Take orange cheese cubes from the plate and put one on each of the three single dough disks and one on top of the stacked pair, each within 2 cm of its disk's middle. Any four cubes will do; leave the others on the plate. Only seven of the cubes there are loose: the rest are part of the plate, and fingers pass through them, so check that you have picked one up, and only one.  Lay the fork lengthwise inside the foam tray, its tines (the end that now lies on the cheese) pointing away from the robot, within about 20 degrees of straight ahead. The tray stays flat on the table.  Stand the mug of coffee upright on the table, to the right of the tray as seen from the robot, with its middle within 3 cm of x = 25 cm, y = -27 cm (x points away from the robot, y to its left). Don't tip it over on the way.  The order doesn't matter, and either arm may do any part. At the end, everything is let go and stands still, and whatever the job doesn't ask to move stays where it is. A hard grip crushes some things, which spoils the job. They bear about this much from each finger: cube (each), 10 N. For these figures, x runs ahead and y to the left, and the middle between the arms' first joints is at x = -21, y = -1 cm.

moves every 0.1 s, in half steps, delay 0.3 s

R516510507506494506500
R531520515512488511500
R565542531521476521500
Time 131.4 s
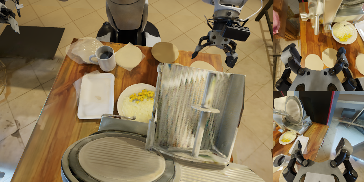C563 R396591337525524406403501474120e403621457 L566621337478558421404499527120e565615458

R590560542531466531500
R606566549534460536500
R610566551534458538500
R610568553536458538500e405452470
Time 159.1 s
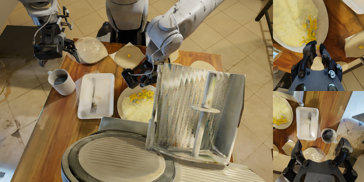C563 R433625338507589454401500486119e366571414 L508655338479597488450499586009e575584403

L502498496
hold
L509498514
L517500531
L533504570
L547504598
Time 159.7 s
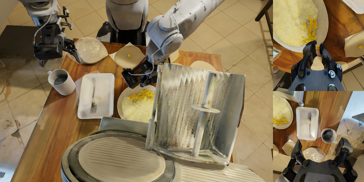C563 R433625338507589454401500486119e366571414 L509655339479597488450500586009e577583403

L557506617
L556506621
L558506623
L558506625
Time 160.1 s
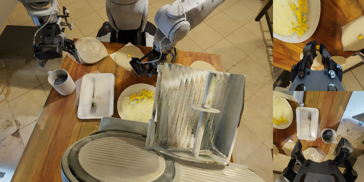C563 R433625338507589454401500486119e366571414 L517655353479597488449500586009e588582412

L556508623
L556510623
L538532586
L520554551
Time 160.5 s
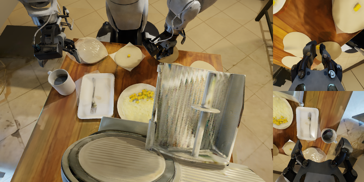C563 R433625338507589454401500486119e366571414 L529655376479597487449501586009e604575429

L507546524
L503534512
L500518504
L500508506
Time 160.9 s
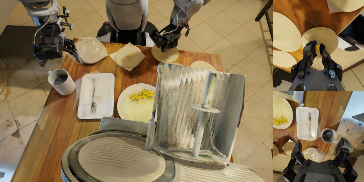C563 R433625338507589454401500486119e366571414 L536662390479597487450500586009e609569439

L500502504
hold
hold
hold
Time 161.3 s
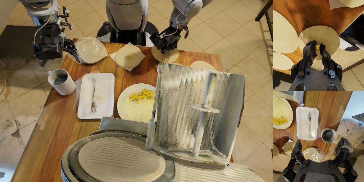C563 R433625338507589454401500486119e366571414 L536665391479597488450500586009e609570439

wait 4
L500500500500500500507
L500500500500500500507
L500500500500500500505
hold
hold
hold
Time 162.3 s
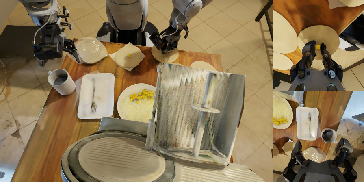C563 R433625338507589454401500486119e366571414 L536665391479597488450500586014e609570439

L500480500
L500460500
L488452449500486498500
L476454405502472496500
L464470370500464496500
L461486358500458496500
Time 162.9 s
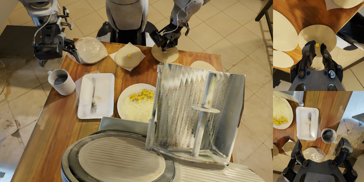C563 R433625338507589454401500486119e366571414 L536661391480597489448498585015e609570437

L459492356502456496500
L461490356504456496500
L461490358504456496500
L461492358504456496500
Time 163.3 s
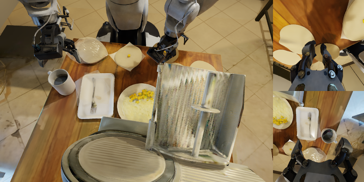C563 R433625338507589454401500486119e366571414 L529657367487598488426498567015e598579423

L462498364502458496500
L466502370502460496500
L480516419502474498500
L492528460502488498500
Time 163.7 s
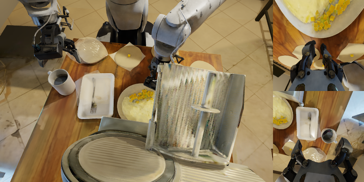C563 R433625338507589454401500486119e366571414 L521656339493599488409499541015e578585406

L503522486e483490487
L500504494e498488492
L504494492
L504496496
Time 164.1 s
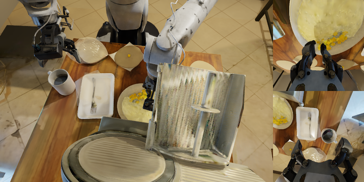C563 R433625338507589454401500486119e366571414 L517661325496599489404499526015e562584397

L502496498
hold
hold
hold
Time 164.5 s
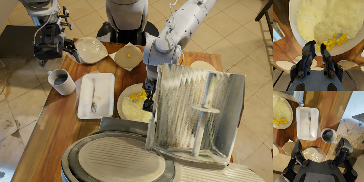C563 R433625338507589454401500486119e366571414 L517661325497599489403500526015e562583396

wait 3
L502510498
L502520498
L502524500
L500524502
L500516502
L498508502
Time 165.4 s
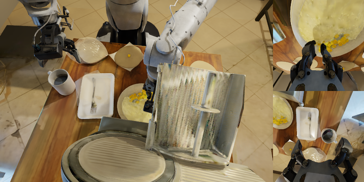C563 R433625338507589454401500486119e366571414 L518662324497599489403500526015e561583396

L498506502
L500506502
L500506502
L500506502
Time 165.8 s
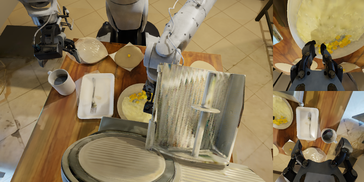C563 R433625338507589454401500486119e366571414 L518664324497599489403500526015e561584396

L500506502
L500506502
L500506502
L500506502
L500506502
L500506502
L500504502
L500504502500498500493
L500506504500498500493
L502504502
L504504502
L504504502
L504504502
L504490502
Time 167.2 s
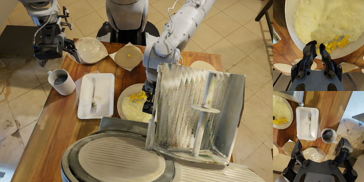C563 R433625338507589454401500486119e366571414 L517664324497599489403500526009e561584396

L504478502
L511458515
L517440523
L517456525
L513476523e546480508
L505492516e528482503
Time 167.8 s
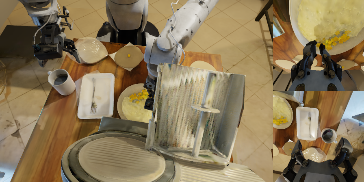C563 R433625338507589454401500486119e366571414 L519659327498599490403500525008e565583397

L506492500
L498492498
L498494496
L498494496
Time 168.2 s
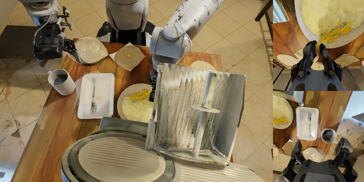C563 R433625338507589454401500486119e366571414 L522656331497599489403500525008e572580398

L498494496
hold
hold
hold
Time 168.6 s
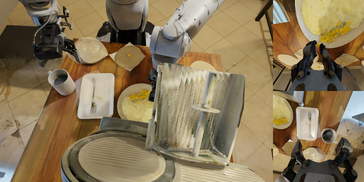C563 R433625338507589454401500486119e366571414 L522655331497599489403500525008e572580398

hold
L513500515498502502500
L527502529
L559506563496500500500
L578506588494500502500
L591510602494500502500
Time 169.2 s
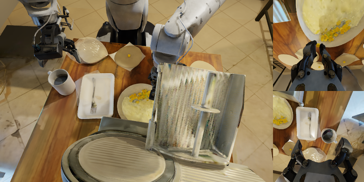C563 R433625338507589454401500486119e366571414 L523654332497599488403500526008e576579401

L591510604494500502500e601466599
L564532577e563478573
L542554550
L515550529
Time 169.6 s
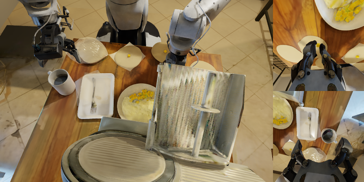C563 R433625338507589454401500486119e366571414 L539655348495598483403500526008e593578415

L507536512
L502520502
L502510504
L502506504
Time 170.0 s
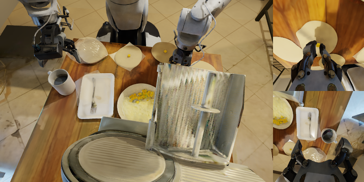C563 R433625338507589454401500486119e366571414 L547663357495598482403500526008e601576424

L502504504
L502504504
L500504504
L500504504
L502504504
L502504504
L500504504
L500504504
L502504504
L502504504
L500504504500500500513
L500504504500500500513
L500504504500500500509
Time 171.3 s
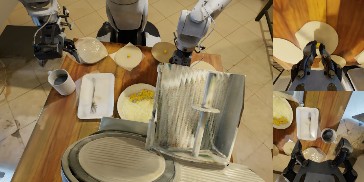C563 R433625338507589454401500486119e366571414 L547664357495598482403500526007e600577424

L500504506
hold
hold
hold
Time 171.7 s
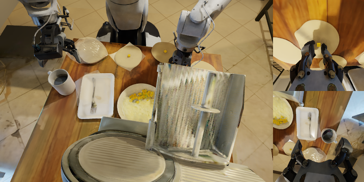C563 R433625338507589454401500486119e366571414 L547665357495598482403500526019e600577424

L500482498
L500464498
L473452471498496500500
L448450446498492500500
L420466422494490502500
L410484410494486502500
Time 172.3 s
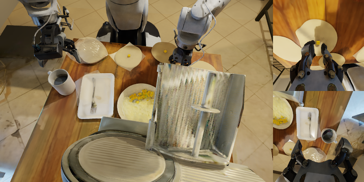C563 R433625338507589454401500486119e366571414 L546661357495598482403500525019e600577423

L404494411496486502500
L406496410496486500500
L418504414496488500500
L428512421496490500500
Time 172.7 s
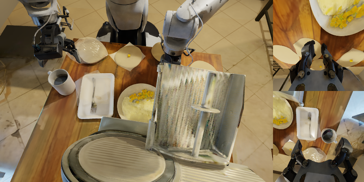C563 R433625338507589454401500486119e366571414 L530656342496598479401500517019e587580410

L463524444498494500500
L486528465
L505518482
L502504494
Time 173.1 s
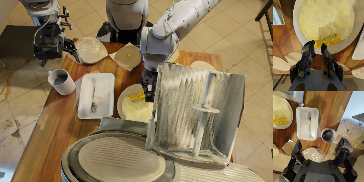C563 R433625338507589454401500486119e366571414 L513658326497597476400499510019e569583399

hold
hold
hold
hold
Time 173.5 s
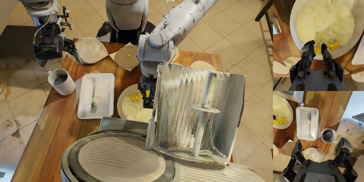C563 R433625338507589454401500486119e366571414 L513661323497597477400500509019e564584397

hold
L498510500
L498520500
L498526504
L500526504
L502518504
L502508504
L500504504
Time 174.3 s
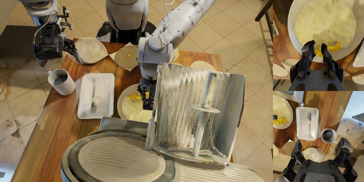C563 R433625338507589454401500486119e366571414 L512664322497597476400499509019e563585397

L500504502
L500504502
L502504502
L500502502
hold
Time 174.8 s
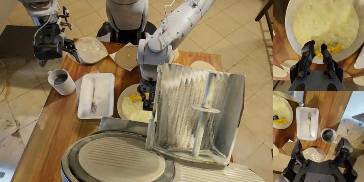C563 R433625338507589454401500486119e366571414 L513665322497597476400499509019e562585398

L500500502500498500488
L500500502500498500488
L500500500500500500494
hold
hold
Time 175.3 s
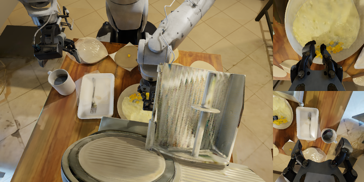C563 R433625338507589454401500486119e366571414 L513665323498597476400500508011e562586398

hold
L500482500
L500466500
L525452515
L552448534
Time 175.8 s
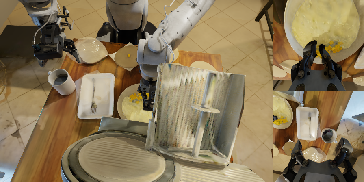C563 R433625338507589454401500486119e366571414 L512665323498597477400500508007e563585398

L554466535
L537488532
L517498521
L506500508
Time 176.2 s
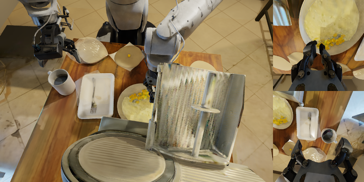C563 R433625338507589454401500486119e366571414 L519656327498597476400500508007e572583400

hold
hold
hold
L516502511
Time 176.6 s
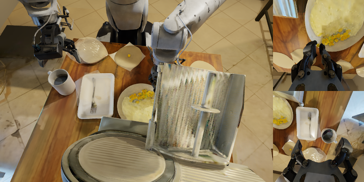C563 R433625338507589454401500486119e366571414 L523655330498597476400500508007e578582403

L535502520
L576502538
L604502551
L623504560
L625504564
L627504564
